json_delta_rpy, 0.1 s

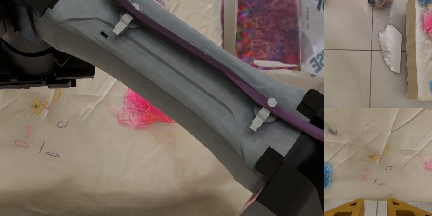R 265 33 117, 0 -1 -100, 6 -100 1, 14. L 270 351 306, 48 1 -88, -1 -100 -2, 93. Camera 54 2 790, 25 -13 -96, -1 -99 13

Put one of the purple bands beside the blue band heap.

{"right": {"position": {"x": -3.5, "y": -1.3, "z": 2.2}, "rotation": {"roll": 0.5, "pitch": -0.7, "yaw": 3.9}}}
